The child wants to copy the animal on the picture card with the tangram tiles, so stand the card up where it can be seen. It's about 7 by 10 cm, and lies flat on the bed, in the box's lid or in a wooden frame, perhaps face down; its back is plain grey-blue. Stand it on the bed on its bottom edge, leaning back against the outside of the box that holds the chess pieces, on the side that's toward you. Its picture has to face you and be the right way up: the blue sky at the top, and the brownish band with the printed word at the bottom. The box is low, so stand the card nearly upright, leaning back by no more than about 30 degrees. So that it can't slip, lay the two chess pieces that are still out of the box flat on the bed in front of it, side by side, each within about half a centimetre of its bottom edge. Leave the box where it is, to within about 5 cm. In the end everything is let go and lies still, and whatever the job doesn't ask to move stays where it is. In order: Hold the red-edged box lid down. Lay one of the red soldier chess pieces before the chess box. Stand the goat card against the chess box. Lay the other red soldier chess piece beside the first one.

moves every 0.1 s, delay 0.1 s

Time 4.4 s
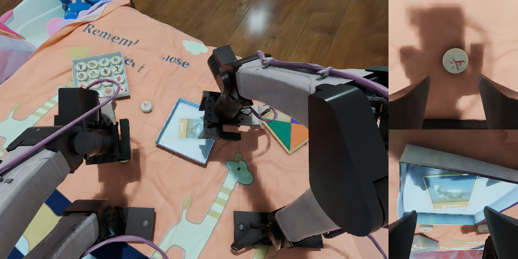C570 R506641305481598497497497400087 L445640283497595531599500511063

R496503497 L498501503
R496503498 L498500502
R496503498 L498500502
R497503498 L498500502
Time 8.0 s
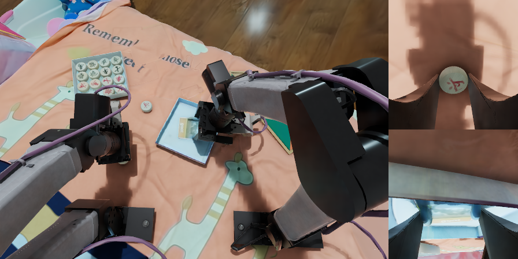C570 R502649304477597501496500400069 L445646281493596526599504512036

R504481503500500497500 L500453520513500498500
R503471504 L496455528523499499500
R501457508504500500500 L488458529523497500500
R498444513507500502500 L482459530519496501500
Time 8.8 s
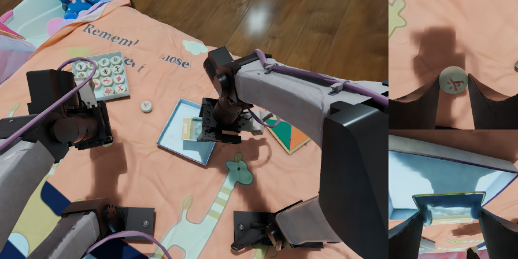C570 R506634297484598493496492400069 L436632294489591539597502524036

R504455503509500504500 L471488542500499500500
R504459504508500504500 L471488543501499500500
R503463506508500504500 L473493540501500500500
R502468508508500504500 L477495537
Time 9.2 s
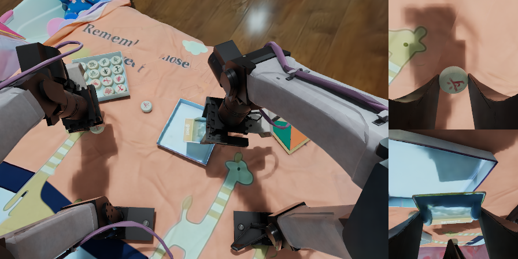C570 R508627295483598494496493400069 L428633305488594533596503529036

R501471508508500504500 L480496532502502500500
R501473508507500504500 L483495528502502500500
R500475509507500504500 L488492523503503500500
R500477510507500504500 L491494520503503500500
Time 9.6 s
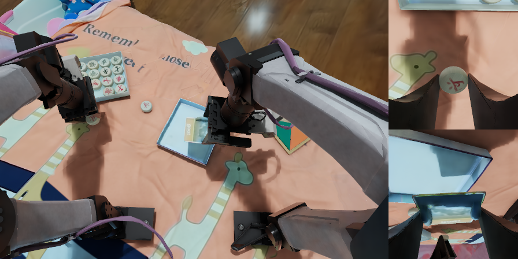C570 R508625294483598495495494400069 L424635310488595530596503529036

R499477510507499504500 L492495519503503499500
R499477510507500504500 L492497519502503499500
R499477510507500504500 L492497519502503499500
R499482508506500504500 L493495519503503500500
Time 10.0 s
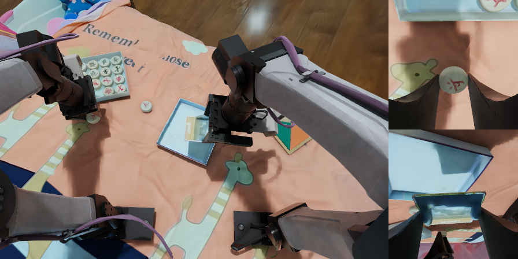C570 R508622295482598498495498400069 L423638312490596528596502527036

R499490504503499502500 L493495518503503500500
R499497501 L493495518503502500500
R498499500 L493495517504502500500
L494493516504502500500
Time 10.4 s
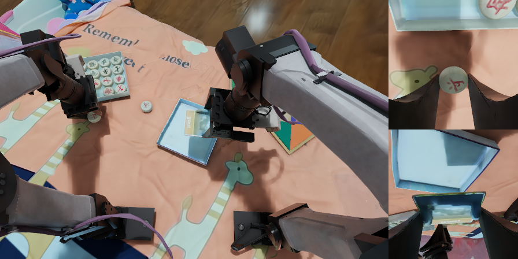C570 R509619297481598501496500400069 L422640313491596526596502526036

L494491514504502500500
L494490514504502500500
L495490513504502500500
L495490513504502500500
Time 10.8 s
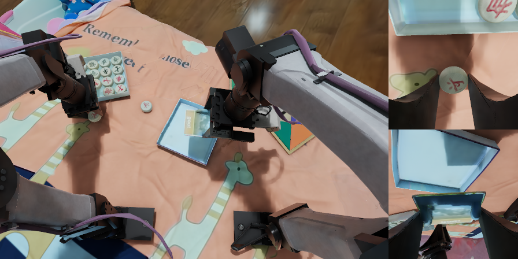C570 R509619297481598501496500400069 L422640314491596527597502526036

L495490513504501500500
L496492510503501500500
L498496505
hold
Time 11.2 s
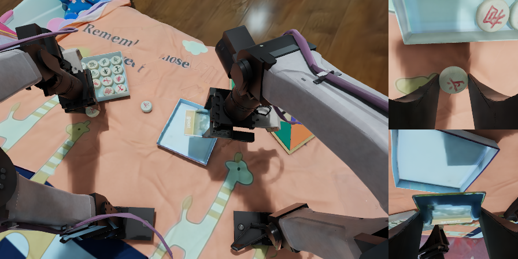C570 R508619297481598501496500400069 L421637317491595530597502525036

hold
hold
hold
L500507501
L500514502
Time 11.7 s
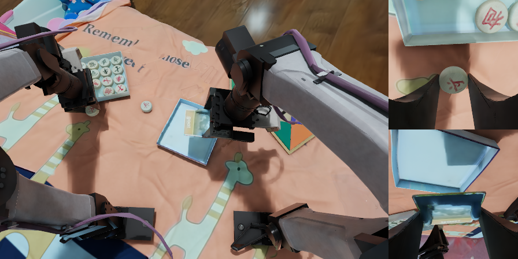C570 R508619297480598501496500400069 L421638317491595530597501524036

L500513502
L501514500500501500500
L501515499
L502517497
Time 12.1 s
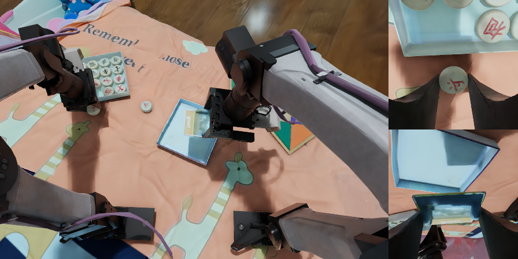C570 R508619297480598501496500400069 L420640321490594533597501524036

L504516492497500499500
L504514492497500499500
L503514495
L503513495
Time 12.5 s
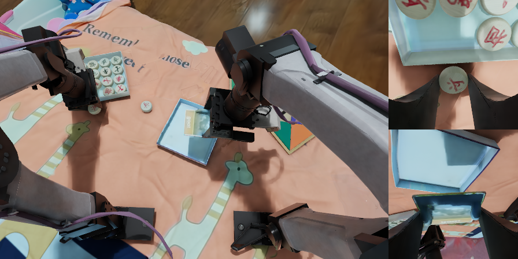C570 R508619297480598501496500400069 L420642321491594532597501524036

L503511497
L502508500
L501506502
L501503503
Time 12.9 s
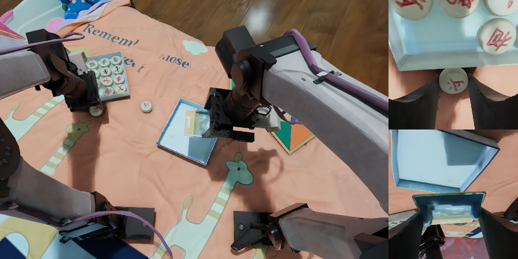C570 R508619297480598501496500400069 L420644321491595530597501524036

L501503502
L501503501
L501503501
L502503501
L501503501
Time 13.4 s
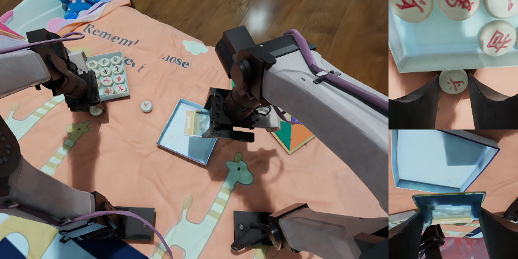C570 R508619297481598501496500400069 L420644322491595530597501524036

L501502500
L501502499
L501502499
L501502499
L501502498
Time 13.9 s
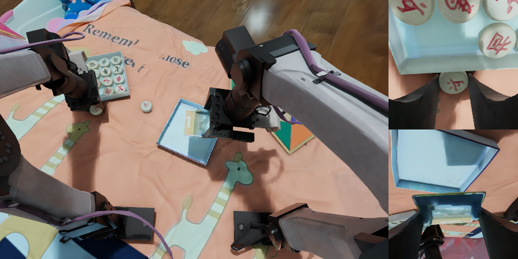C570 R508619297481598501496500400069 L420645322491595531597501524036

L501502498
L500502498
L500501498499500500517
L501501498499500500517
L501501498499500500512
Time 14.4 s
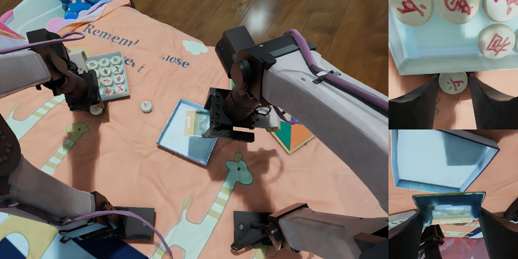C570 R508619297481598501496500400069 L420645322492595531597500524052

L499501497
L499501497
L500501497
L500501497
L500501497
L499498499
L499494500
L499487500
L498479503
L498469505
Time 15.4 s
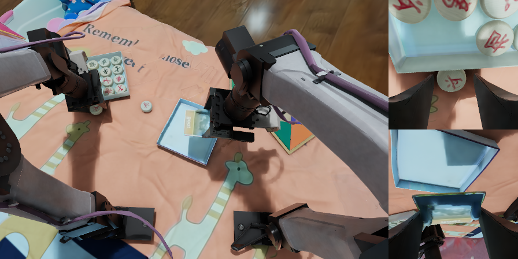C570 R508619297481598501496500400069 L421644320493596527597500524052

L496459510505500502500
L511446518514502504500
L526436522522503506500
L539448519520505504505
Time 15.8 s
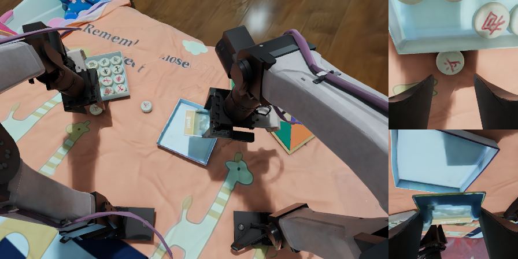C570 R508619297481598501496500400069 L424635321492595531598501522052

L543472511512506501505
L542494504505505500500
L529499501503503500500
L529497503504503500500
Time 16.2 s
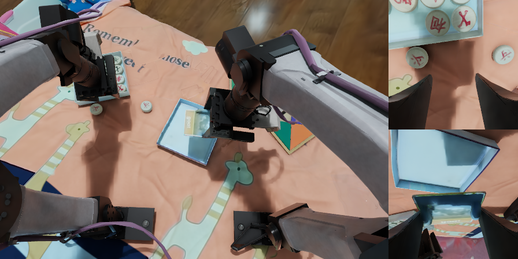C570 R508619297481598501496500400069 L439630323494592538599501512057

L532497505504504499500
L540498505504506499500
L529497504503504499500
L524505503501502499506
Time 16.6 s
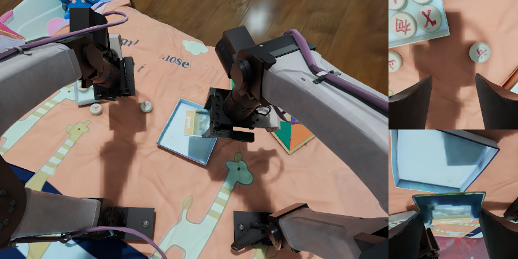C570 R508619297481598501496500400069 L450631324498592539600500505057

L520511503499501500506
L520514503498500500500
L519512502499500500500
L511509504500499500500
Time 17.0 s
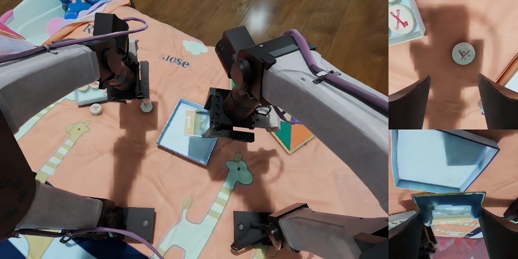C570 R508619297481598501496500400069 L456636323498593535600501504062

L505508504500498500500
L501507503499497500500
L501506504
L502503505500498500500
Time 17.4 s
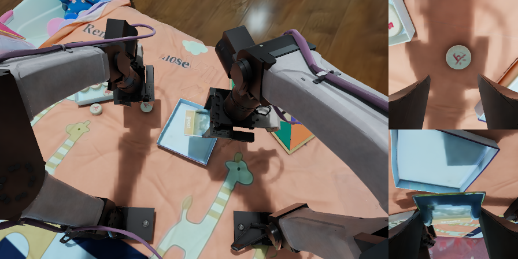C570 R508619297481598501496500400069 L457641323497595532600501505062

L502503505
L502503505500498500500
L502500506
L502497508
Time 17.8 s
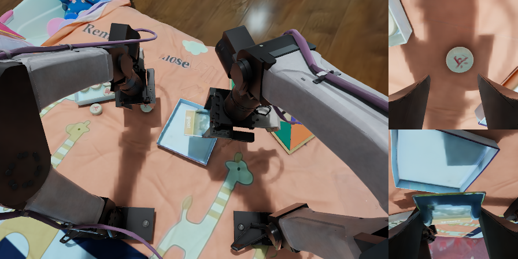C570 R508619297481598501496500400069 L457644322496596528600502507062

L503494509504499500500
L503493509504500500500
L503492509504500500500
L502493509504500499500
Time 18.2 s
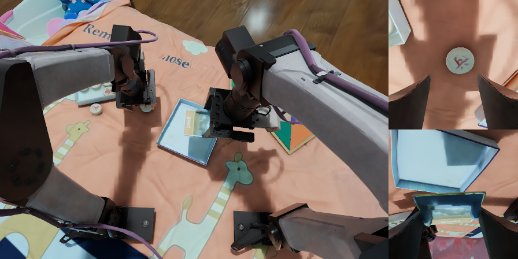C570 R508619297481598501496500400069 L457644322496596528600502508062

L502492509504500499500
L502493508503500499500
L502493507
L502493507
L502494505
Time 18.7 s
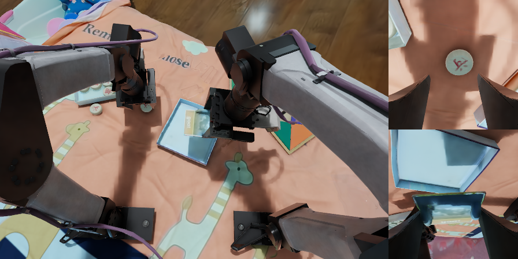C570 R508619297481598501496500400069 L457644324496595530600502508062

L501496502
L501497501
L501498501
L501498501
L501498500
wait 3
L502506500
L504513500
L504519500
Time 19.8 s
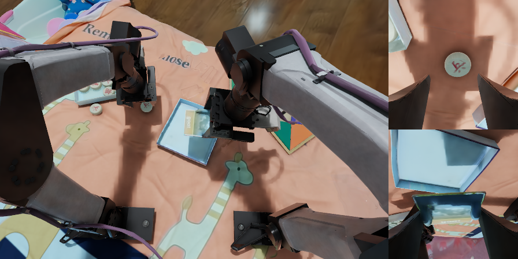C570 R508619297481598501496500400069 L458643326497594533600501508062

L502526494
L499529488495500501500
L498530483493500502500
L498526482493500502500
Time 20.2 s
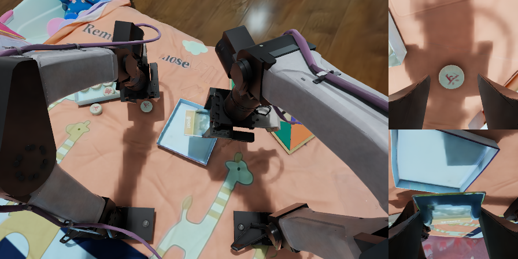C570 R508619297481598501496500400069 L459645328498593537600500507062

L497522484493500501500
L496521484493499501500
L496520485494499502500
L496520485494499502467
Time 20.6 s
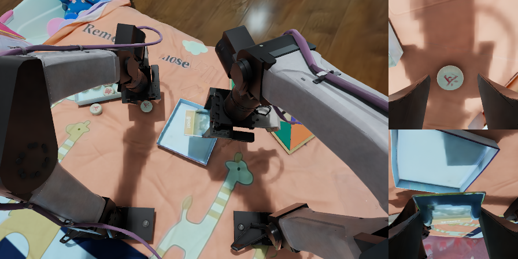C570 R508619297481598501496500400069 L460646328498593536600500507062

L495520485494499502467
L496516487494500501482
L496513489495500501495
L497512489495500501494
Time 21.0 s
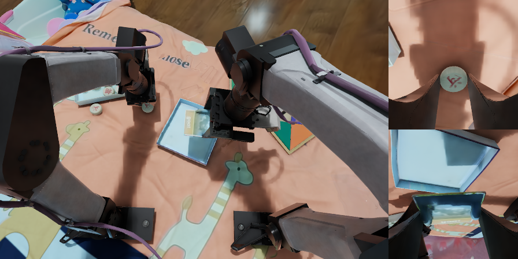C570 R508619297481598501496500400069 L459647327497594535600500507036

L497512489495500501494
L497512489496500501504
L497512489496500501500
L497505492495500501500
L498497495495500501500
L498482496496500501500
L499467501
L492445508510499499500
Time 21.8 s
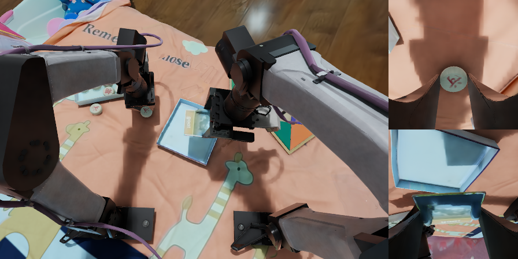C570 R508619297481598501496500400069 L458647321496597525600503507036

L484427512521498498500
L472436507521496498500
L462460494512494500500
L458487482503493501500
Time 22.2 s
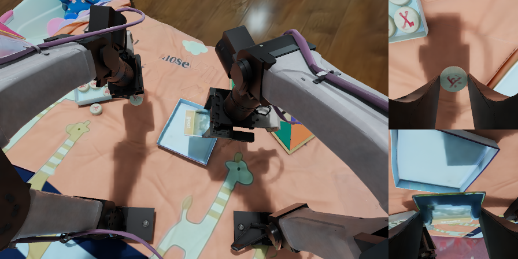C570 R508619297481598501496500400069 L451628324495590543599499514036

L461501482498493501500
L466502486497494500500
L472502491498495500500
L477503492497497500500
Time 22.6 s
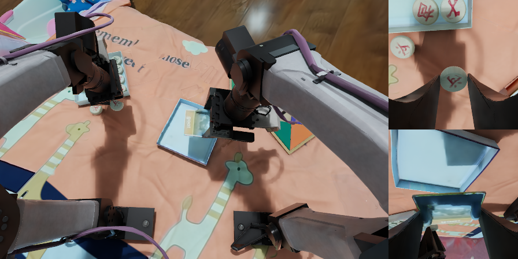C570 R508619297481598501496500400069 L439630320489592539597501525036

L486503493
L492507498497501499500
L495509501496502499500
L495510503496502498500
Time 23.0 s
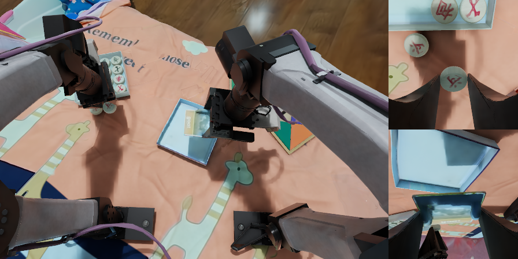C570 R508619297481598501496500400069 L435633318489593535596502527036

L495505506497502499500
L495500509
L496498513500502499500
L496496515
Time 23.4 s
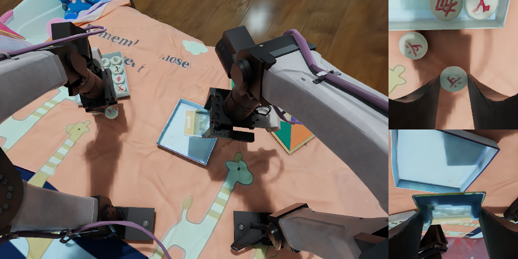C570 R508619297481598501496500400069 L435638317490595529597503526036

L496495514501502499500
L496493512
L496491511503501500500
L497490510503501500500
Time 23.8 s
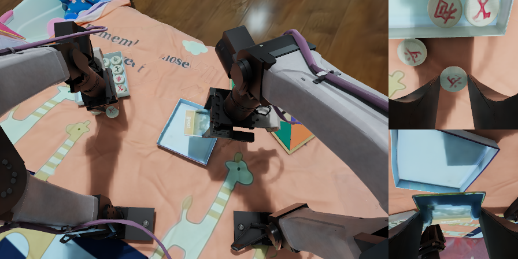C570 R508619297481598501496500400069 L434639319490596528597503526036

L497490509503501500500
L497490509503501500500
L497490509503501500500
L497492508
L498495505
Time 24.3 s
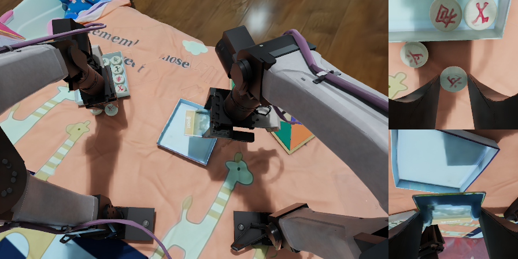C570 R508619297481598501496500400069 L434637321490595529597502525036

L500497502
hold
hold
hold
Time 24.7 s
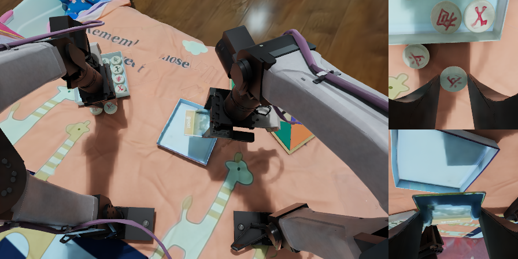C570 R508619297481598501496500400069 L434637321491595530597502525036

hold
L499506503
L498512505500501500500
L498512504
L498514503
L498514503
L498515503
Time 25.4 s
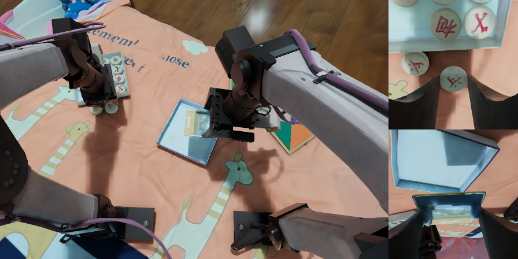C570 R508619297481598501496500400069 L433639323491595531597502524036

L499514502
L499512503
L499510502
L498507505
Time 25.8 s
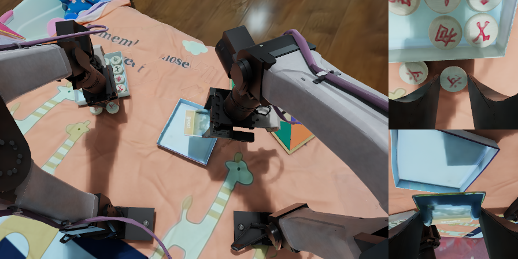C570 R508619297481598501496500400069 L433643323491595529597502524036

L497504508
L497503509
L498503506
L499503503
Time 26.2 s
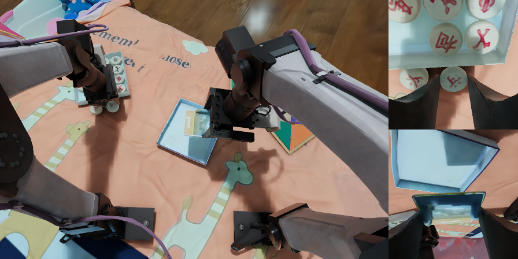C570 R508619297481598501496500400069 L432643326491595530597502524036

L499504501
L499504501
L500503501
L500502500
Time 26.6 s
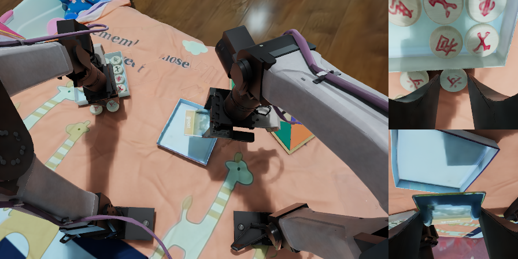C570 R508619297481598501496500400069 L432643326491595530597502524036

hold
hold
hold
R496499501503496500500 L500501500500500500514
R492499503505492499500 L500501500500500500512
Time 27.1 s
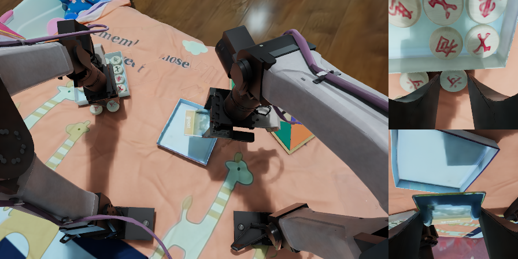C570 R508619297481598501496500400069 L432643326491595530597502524039

R486498504509487498500 L500501499500500500508
R480497506513481497500
R479497508515479496500 L500497500
R480498509516478495500 L500494501
